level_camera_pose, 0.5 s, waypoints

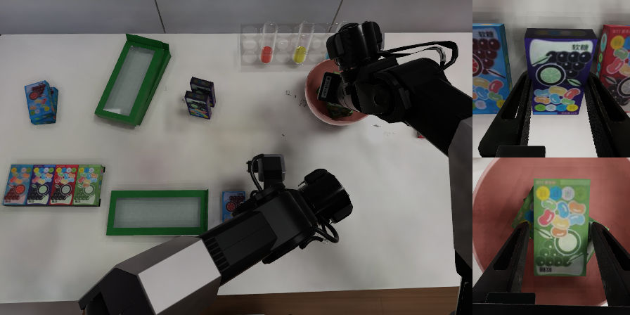R 213 549 316, 12 85 52, 97 1 -23, 53. L 61 596 81, 2 97 25, 100 -3 1, 45. Camera 622, 0 95 31, 100 0 0
R553637329512585552597501477053 L515649270502597525600497501045

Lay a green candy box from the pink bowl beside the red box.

R553638329512585552597501477041 L515651270500597523600499501041
